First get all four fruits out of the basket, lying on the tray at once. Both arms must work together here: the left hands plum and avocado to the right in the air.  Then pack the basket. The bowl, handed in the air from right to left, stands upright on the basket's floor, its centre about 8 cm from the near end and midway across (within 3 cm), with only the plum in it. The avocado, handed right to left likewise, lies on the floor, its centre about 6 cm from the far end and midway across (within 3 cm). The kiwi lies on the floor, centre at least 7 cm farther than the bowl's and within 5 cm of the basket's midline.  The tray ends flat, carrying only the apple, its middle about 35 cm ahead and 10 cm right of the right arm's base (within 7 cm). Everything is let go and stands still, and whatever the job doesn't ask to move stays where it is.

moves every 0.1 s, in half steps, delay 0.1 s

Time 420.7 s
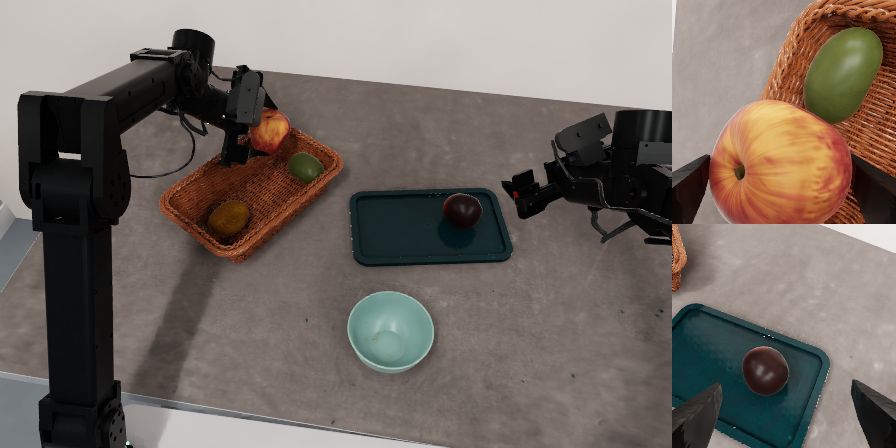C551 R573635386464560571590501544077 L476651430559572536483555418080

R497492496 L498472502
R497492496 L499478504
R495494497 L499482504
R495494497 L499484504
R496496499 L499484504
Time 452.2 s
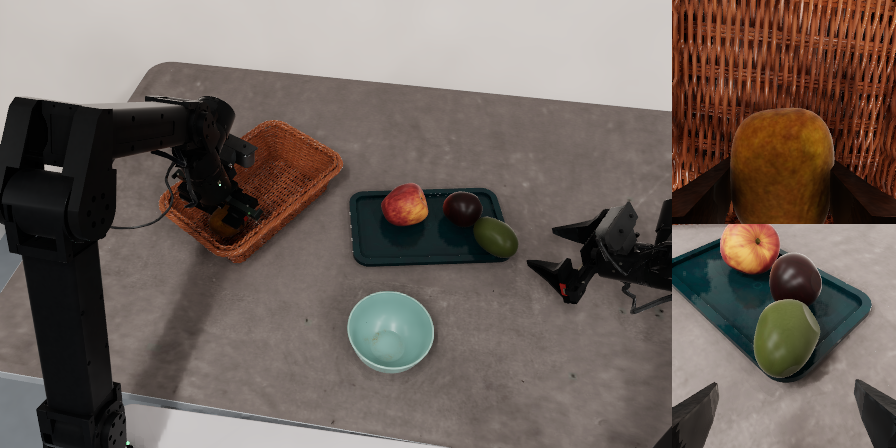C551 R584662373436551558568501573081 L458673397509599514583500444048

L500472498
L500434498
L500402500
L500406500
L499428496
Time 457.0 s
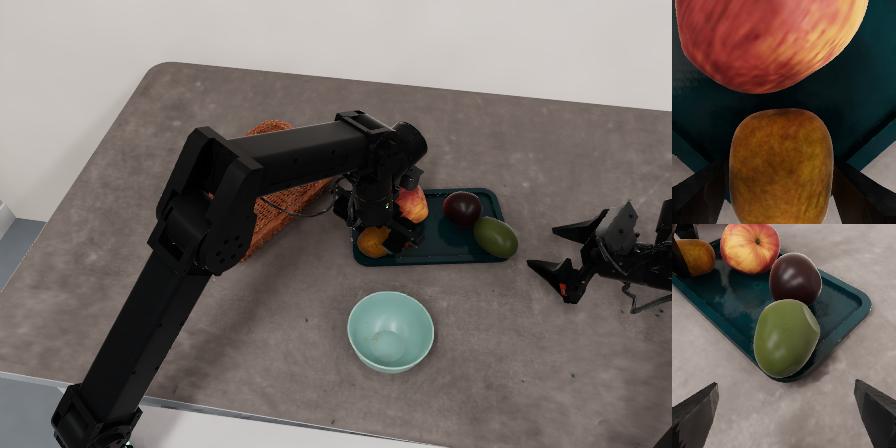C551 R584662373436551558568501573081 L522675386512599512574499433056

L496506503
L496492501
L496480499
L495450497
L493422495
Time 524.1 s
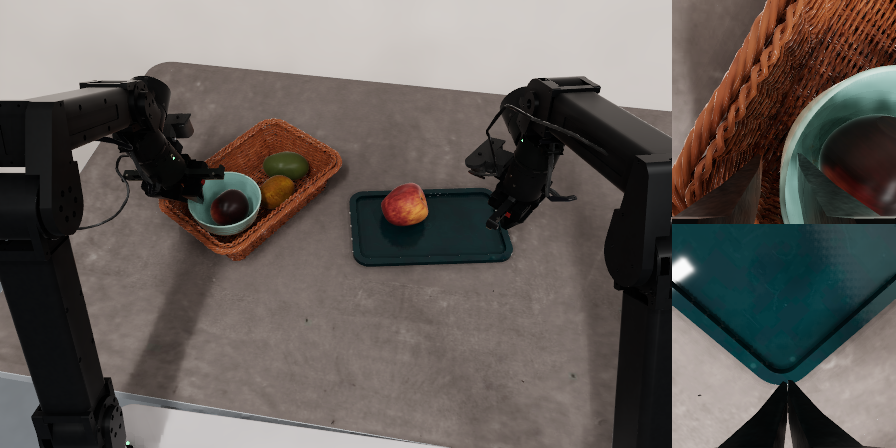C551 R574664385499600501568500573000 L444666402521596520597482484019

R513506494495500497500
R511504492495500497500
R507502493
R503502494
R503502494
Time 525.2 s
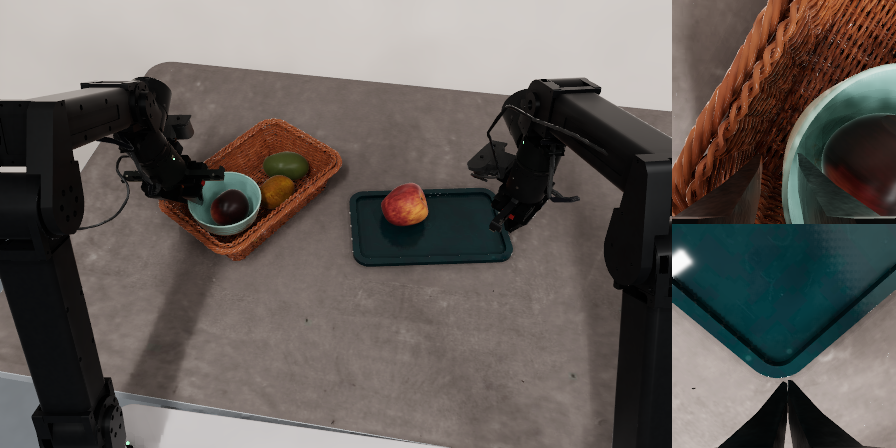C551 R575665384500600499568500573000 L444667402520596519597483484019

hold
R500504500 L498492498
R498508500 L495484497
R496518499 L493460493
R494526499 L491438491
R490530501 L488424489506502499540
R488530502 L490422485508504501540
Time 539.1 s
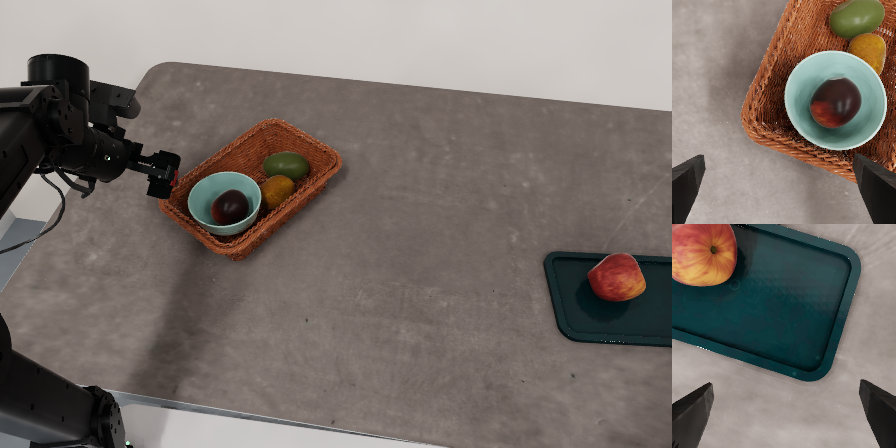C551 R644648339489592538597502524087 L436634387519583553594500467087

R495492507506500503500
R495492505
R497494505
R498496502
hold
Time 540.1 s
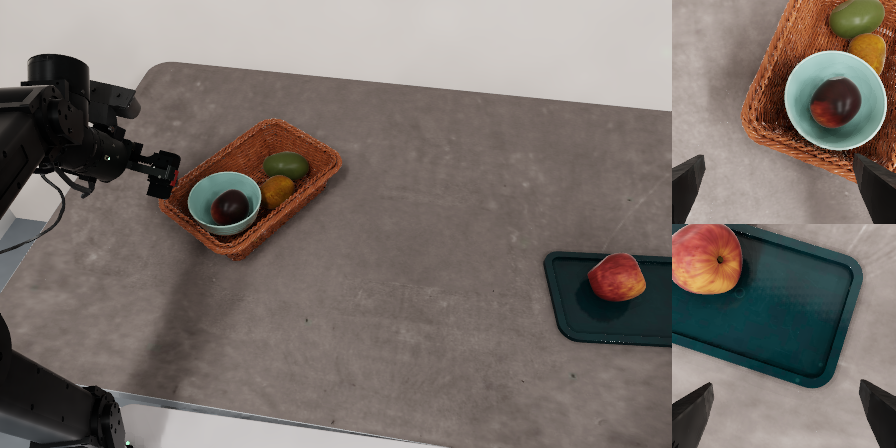C551 R644647340487590541597502525087 L436634387519583553594500467087

hold
hold
hold
hold
hold
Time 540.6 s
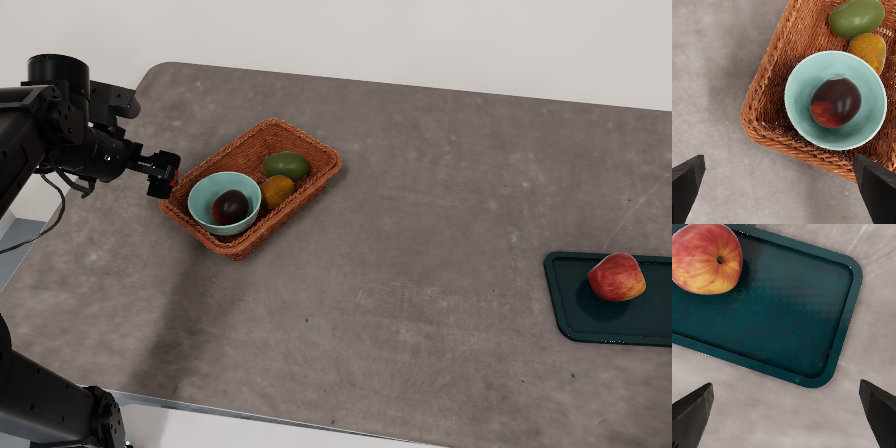C551 R644647340487590541597502525087 L436634387519583553594500467087

hold
hold
hold
hold
hold
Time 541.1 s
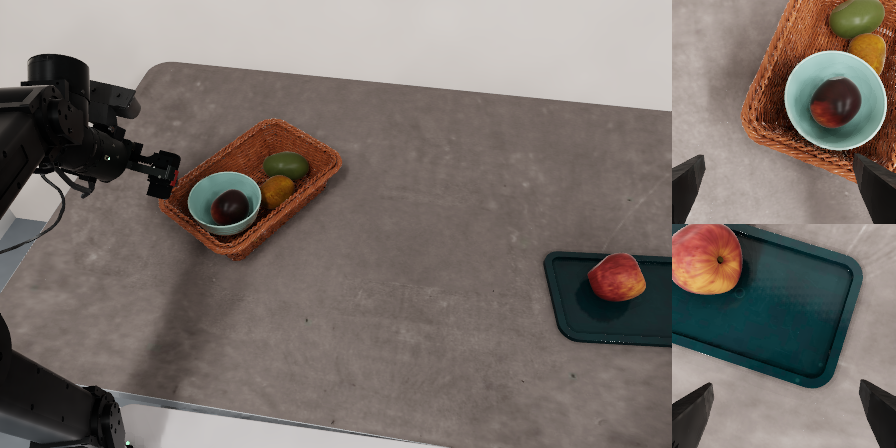C551 R644647340487590541597502525087 L436634387519583553594500467087

done
